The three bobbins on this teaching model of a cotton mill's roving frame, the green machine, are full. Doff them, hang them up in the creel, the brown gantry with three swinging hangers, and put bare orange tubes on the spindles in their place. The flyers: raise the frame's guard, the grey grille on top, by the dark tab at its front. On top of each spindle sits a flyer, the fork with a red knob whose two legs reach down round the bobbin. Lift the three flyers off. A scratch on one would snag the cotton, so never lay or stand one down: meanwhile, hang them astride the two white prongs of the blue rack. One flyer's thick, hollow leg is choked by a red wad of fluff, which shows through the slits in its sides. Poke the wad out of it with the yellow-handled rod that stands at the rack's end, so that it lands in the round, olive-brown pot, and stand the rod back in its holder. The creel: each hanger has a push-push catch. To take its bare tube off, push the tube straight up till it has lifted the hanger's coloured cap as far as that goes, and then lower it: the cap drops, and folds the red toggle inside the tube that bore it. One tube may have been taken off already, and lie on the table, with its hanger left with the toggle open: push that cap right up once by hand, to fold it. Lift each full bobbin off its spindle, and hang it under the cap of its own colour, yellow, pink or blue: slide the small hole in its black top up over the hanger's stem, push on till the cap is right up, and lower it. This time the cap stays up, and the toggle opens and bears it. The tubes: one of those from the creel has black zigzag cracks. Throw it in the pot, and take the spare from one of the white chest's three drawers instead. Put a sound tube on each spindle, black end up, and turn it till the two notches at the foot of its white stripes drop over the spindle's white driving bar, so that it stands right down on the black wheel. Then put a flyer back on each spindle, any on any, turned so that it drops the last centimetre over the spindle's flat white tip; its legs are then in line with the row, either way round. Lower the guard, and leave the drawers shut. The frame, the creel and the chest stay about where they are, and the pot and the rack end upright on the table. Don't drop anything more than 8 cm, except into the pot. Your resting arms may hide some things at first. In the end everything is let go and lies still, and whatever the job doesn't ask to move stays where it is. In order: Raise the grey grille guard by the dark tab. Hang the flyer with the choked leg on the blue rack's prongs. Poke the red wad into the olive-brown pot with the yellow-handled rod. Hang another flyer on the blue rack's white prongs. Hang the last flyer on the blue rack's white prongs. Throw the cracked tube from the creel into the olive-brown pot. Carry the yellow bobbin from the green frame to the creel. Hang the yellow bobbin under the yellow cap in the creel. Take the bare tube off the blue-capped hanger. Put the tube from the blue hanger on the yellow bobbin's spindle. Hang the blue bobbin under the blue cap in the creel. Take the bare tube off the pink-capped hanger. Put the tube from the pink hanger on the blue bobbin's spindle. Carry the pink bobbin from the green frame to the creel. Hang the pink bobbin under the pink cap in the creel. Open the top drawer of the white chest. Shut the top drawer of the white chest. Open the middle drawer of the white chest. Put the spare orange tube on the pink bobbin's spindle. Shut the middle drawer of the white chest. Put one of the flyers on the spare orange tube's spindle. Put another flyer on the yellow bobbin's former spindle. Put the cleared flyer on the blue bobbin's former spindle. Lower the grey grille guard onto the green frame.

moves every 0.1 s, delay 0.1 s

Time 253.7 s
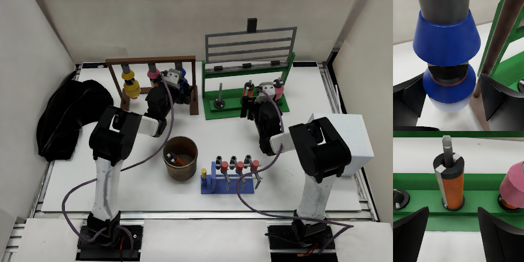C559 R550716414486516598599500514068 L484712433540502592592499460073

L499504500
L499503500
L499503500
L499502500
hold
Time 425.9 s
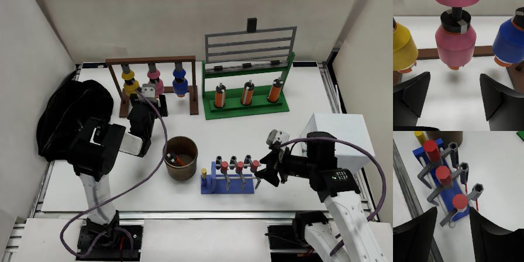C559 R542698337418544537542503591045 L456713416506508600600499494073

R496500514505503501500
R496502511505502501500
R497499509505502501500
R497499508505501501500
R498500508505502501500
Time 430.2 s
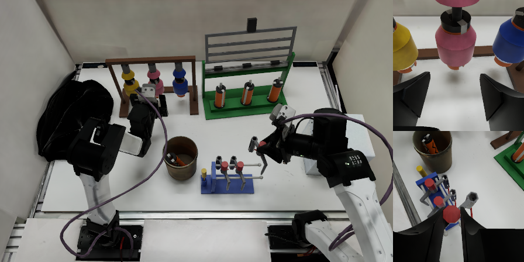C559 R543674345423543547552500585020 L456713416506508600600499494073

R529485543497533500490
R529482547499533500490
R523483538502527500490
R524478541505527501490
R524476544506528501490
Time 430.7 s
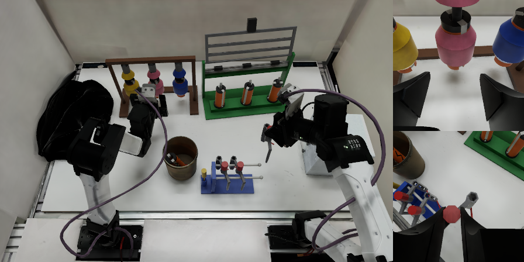C559 R550674357441550563575505566020 L456713416506508600600499494073

R521477539506524501490
R522477543507525501490
R525476545508527501490
R522476539508524501490
R523474543509525501490
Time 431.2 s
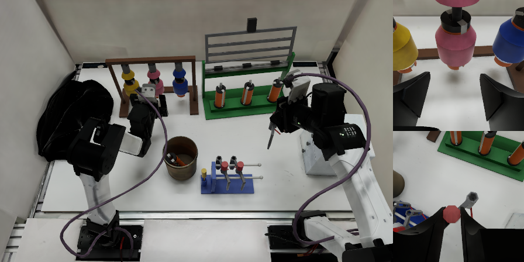C559 R556672370459552575589505546020 L456713416506508600600499494073

R525473545509527501490
R522473539509523501490
R523473542510525501490
R524474543510526501490
R521474537510523501490
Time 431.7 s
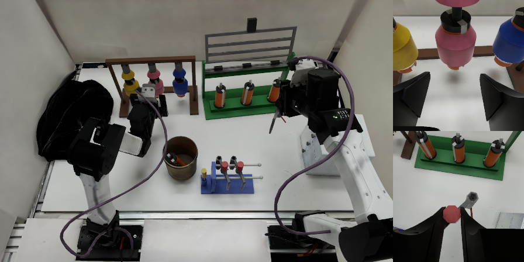C559 R563671381477553582597503525020 L456713416506508600600499494073

R522474541510525501490
R524474542510527501490
R520473535511523501490
R522474539511525501490
R524476539511527501490
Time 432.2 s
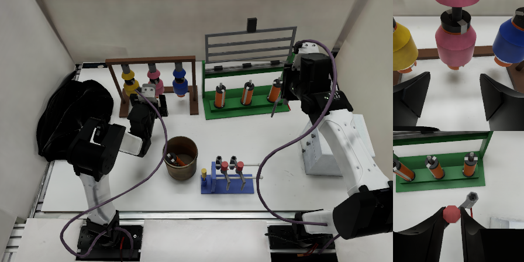C559 R569671394497552585600501503020 L456713416506508600600499494073

R520474533511523501490
R522476536511525500490
R523479535511527500490
R524478542512531499490
R525483544512534499490
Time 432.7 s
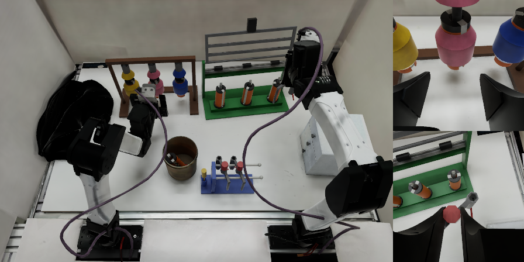C559 R575669408518550585598500479020 L456713416506508600600499494073

R523489542511535498490
R520489537511534498490
R517487524511527498490
R514489516509523498490
R511489510508520498490
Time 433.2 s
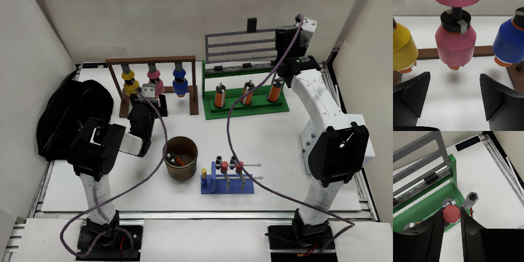C559 R578674422542546578588498453020 L456713416506508600600499494073

R508487512508518498490
R506491511507516498490
R506493504505513498490
R505492502504511498490
R504490500504509498490
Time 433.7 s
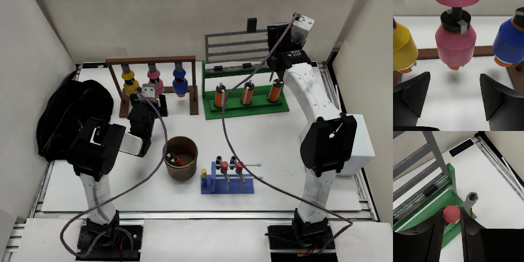C559 R579675427550545574583498444020 L456713416506508600600499494073

R502488502504508498490
R500491502504507498490
R500493502503506498490
R501492500503506498490
R503490499504506498490
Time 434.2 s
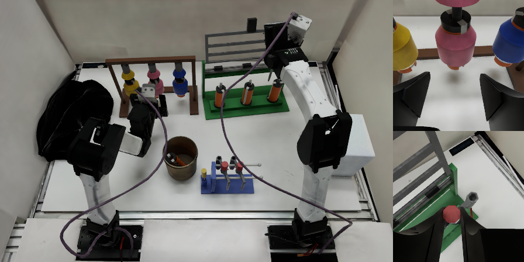C559 R577677429551546573583497444020 L456713416506508600600499494073

R504487498505506498490
R504485497505506498490
R504485498505506498490
R504485498505506498490
R504486498505506498490
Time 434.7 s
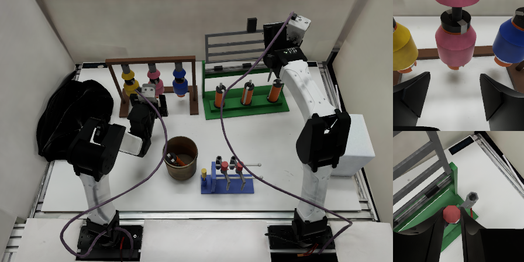C559 R577676430552545573582498443020 L456713416506508600600499494073

R504491498504505498490
R503495498502504499490
R503496499
R502497499
hold
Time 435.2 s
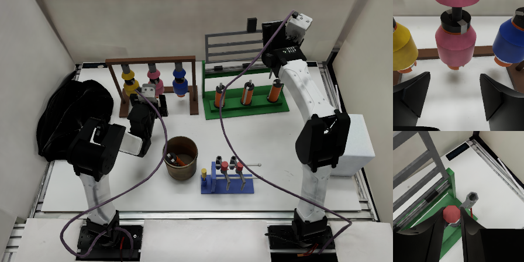C559 R578673429556542571579499439020 L456713416506508600600499494073

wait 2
R499505500
R498509500
R498517500
R499524500
R499521500
R498514501
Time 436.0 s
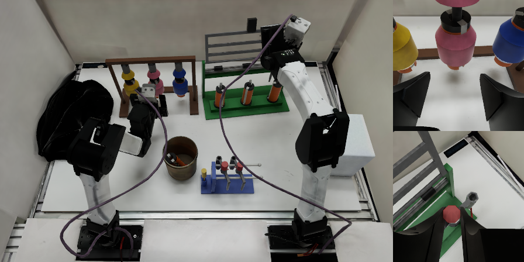C559 R578681428557544569579495439020 L456713416506508600600499494073

R498506503504499501490
R498507502504499501490
R499507501504499501490
R499502500504499501490
R499499500504499501490
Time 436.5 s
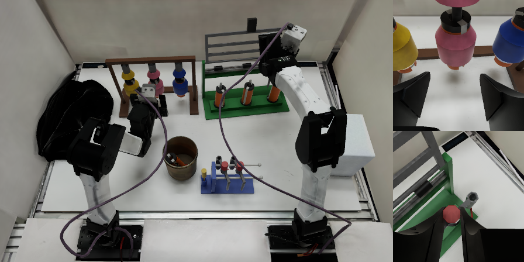C559 R578686429557544570579495439020 L456713416506508600600499494073

R499497500504499501490
R499498500504499501490
R499498499503499501490
R499496499503499501490
R499493499503499501490
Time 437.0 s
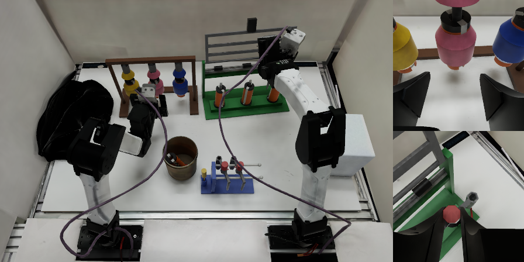C559 R578688429557544570579496439020 L456713416506508600600499494073

R499494499503499501490
R499494498503499501490
R499494498503499501490
R499493498
R499490499503499501490
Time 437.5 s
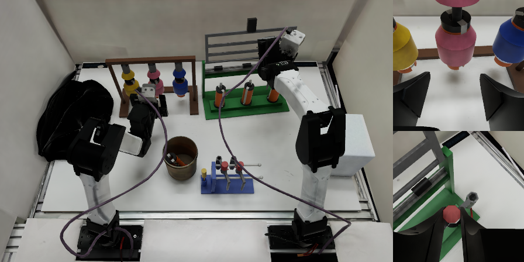C559 R578689429557544570579496439020 L456713416506508600600499494073

R499490500503499501490
R499494500
hold
R499506500
R499507500
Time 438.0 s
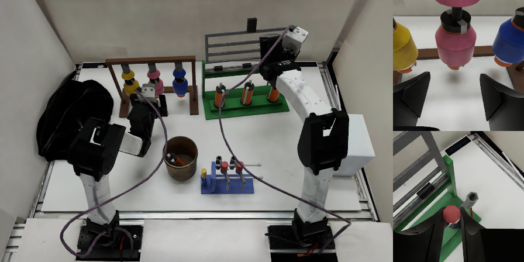C559 R578685429556541572579500439020 L456713416506508600600499494073

R499507500
R499505501
R499504501
R499504501
R500504501
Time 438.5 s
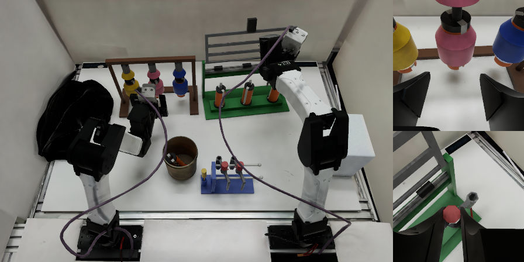C559 R578686429555542572579500439020 L456713416506508600600499494073

R500504501
R500503500
R500503500
R500503500
R500503500
R500503500
R500503500
R500503500
R500506500
R500509500
R499512500
R499516500
R499516501
R499516503
R499514504
R499515503
